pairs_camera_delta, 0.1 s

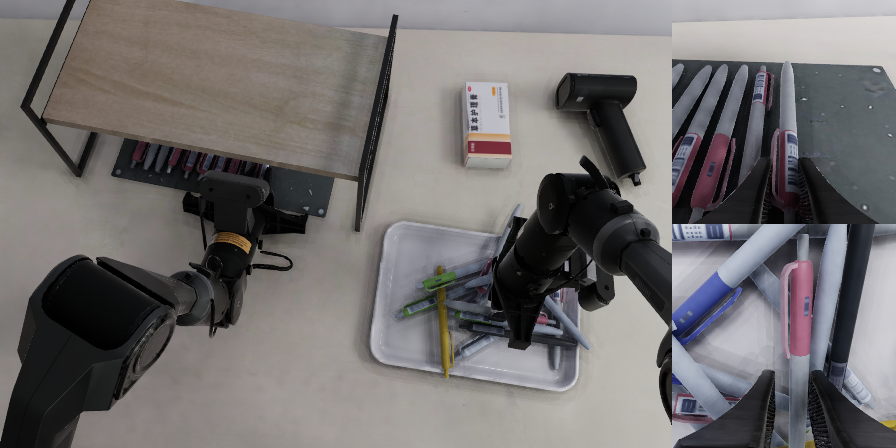R 204 101 864, -14 51 85, -14 84 -53, 19. L -104 -65 948, 19 -71 68, 98 18 -8, 14. Camera 877, 0 -37 -93

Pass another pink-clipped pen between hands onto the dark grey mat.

R: position x=-5 y=+5 z=+5 rotation rx=+0.2 ry=-1.1 rz=-0.3 grip=+1 | L: position x=+1 y=+0 z=+4 rotation rx=+0.0 ry=+0.0 rz=+0.3 grip=-14
